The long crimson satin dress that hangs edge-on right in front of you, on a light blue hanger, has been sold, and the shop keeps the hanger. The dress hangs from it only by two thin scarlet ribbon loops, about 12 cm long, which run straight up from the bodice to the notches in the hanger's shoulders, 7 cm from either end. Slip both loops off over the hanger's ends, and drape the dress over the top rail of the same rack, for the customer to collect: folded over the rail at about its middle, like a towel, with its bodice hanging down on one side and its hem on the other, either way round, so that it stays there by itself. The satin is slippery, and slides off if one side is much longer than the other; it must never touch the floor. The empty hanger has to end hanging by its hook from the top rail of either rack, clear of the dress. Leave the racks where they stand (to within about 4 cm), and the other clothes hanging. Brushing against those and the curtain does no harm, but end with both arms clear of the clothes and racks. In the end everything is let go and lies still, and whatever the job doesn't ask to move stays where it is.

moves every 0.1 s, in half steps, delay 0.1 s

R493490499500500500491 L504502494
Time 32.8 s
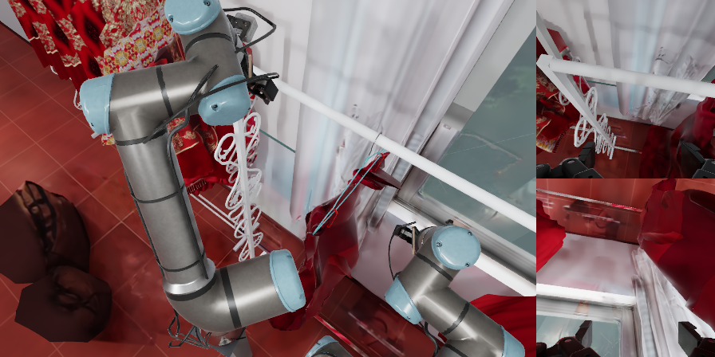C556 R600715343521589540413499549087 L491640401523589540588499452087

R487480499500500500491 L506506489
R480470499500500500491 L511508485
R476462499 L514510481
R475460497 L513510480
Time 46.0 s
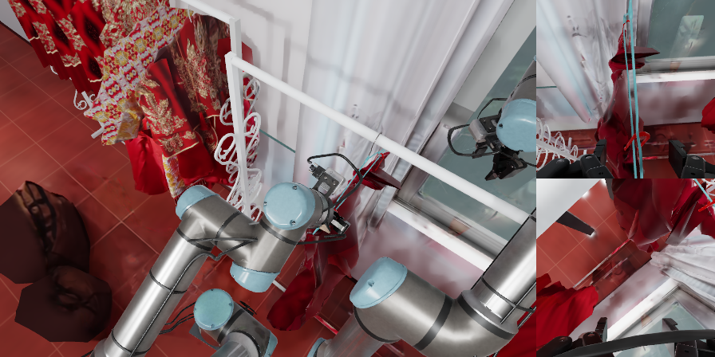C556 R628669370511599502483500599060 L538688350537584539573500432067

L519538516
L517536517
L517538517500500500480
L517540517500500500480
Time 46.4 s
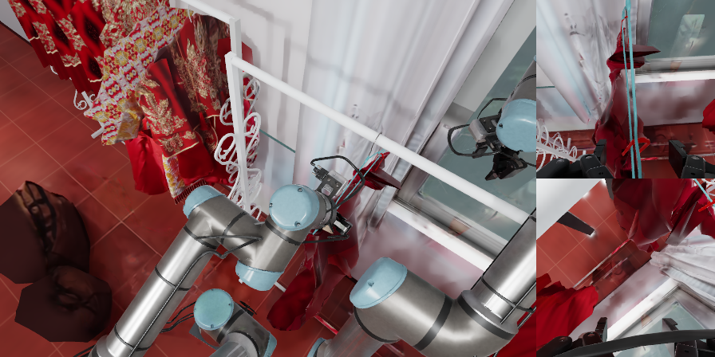C556 R628669370511599502483500599060 L540692352537584539573500432067

L515534516500500500480
L512526513
L507518508500500500460
L504510505500500500460
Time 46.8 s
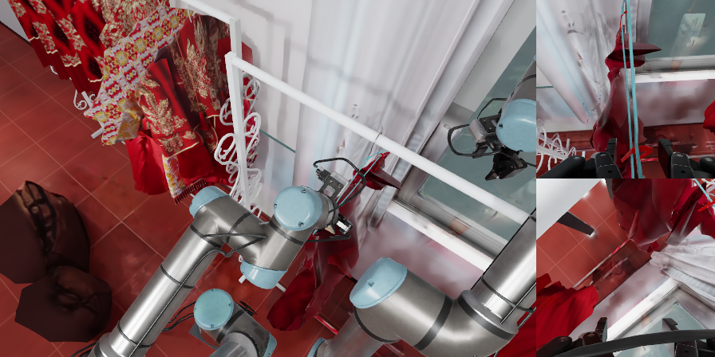C556 R628669370511599502483500599060 L542695354537584539573500432047

L501506504500500500460
L501504502500500500460
L501504502500500500468
L510506504500510500470
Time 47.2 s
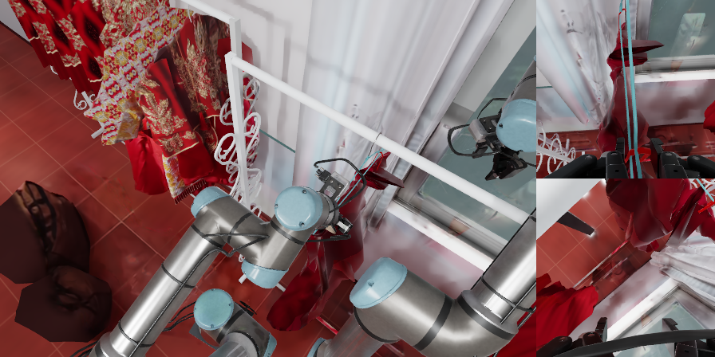C556 R628669370511599502483500599060 L542696354537584539573500432030

L522510506500520500470
L528512506500526500470
L535514507500532500490
L540516508500536500490
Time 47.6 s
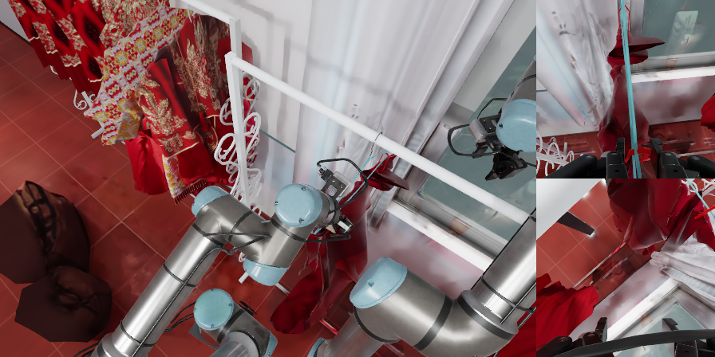C556 R628669370511599502483500599060 L544697355539584537568500427030

L537514507500534500490
L539516506500538500490
L539516506499538498490
L539514506499536498490
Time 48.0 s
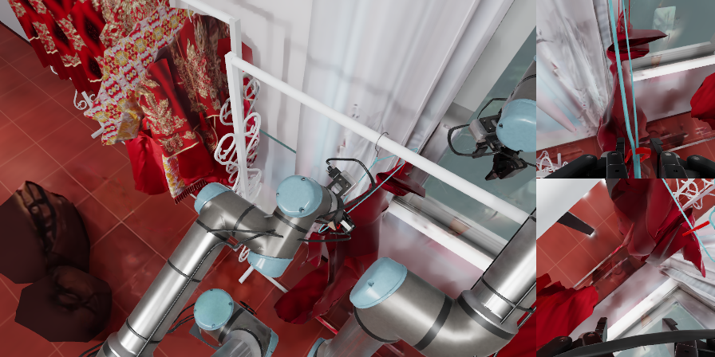C556 R628669370511599502483500599060 L548699355544584531557500418030

L537514507499536498490
L535514506500534500490
L533514506500532500490
L530512505500528500490
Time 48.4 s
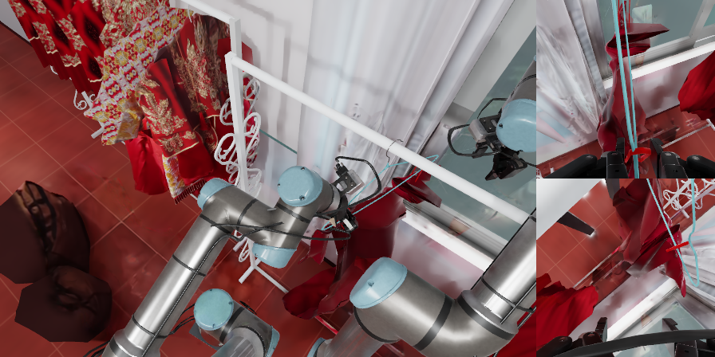C556 R628669370511599502483500599060 L553701356548584524544500410030

L527510504500526500490
L525508503500524500490
L523506504500522500490
L520506503500520500490
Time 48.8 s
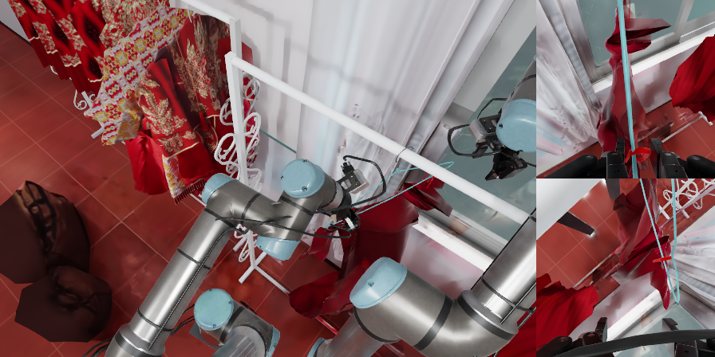C556 R628669370511599502483500599060 L556703357551584518534500406030

L519506503500518500490
L518504501500516500490
L513504501500514500490
L513502501500512500490
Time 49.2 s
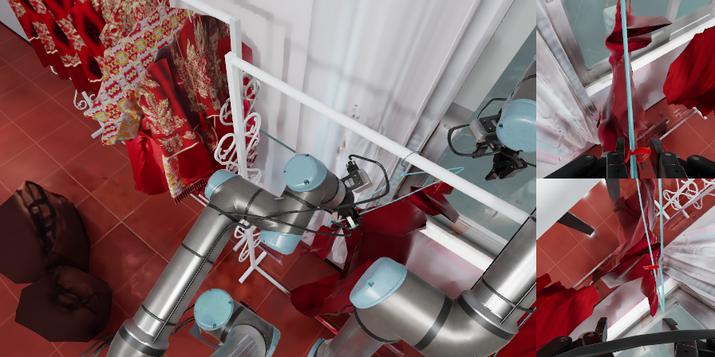C556 R628669370511599502483500599060 L559704357552584514525500403030

L512502502500510500490
L512502502500510500490
L511502500500510500490
L509502501500508500490
